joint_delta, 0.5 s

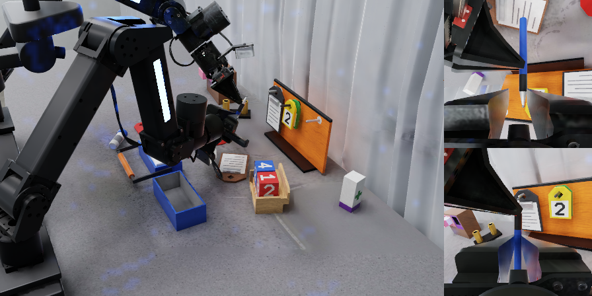R joints 21 134 54 73 -5 -167, 500 -38 125, 88 45 -15, 40 -88 -25, 9. L joints -25 130 106 -27 13 -3, 513 -29 164, 43 -46 -78, 49 84 -23, 21. Camera 23 -833 611, 41 74 -53, 87 -49 0

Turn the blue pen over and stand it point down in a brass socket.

R519483542405515632491 L554412474394525615501
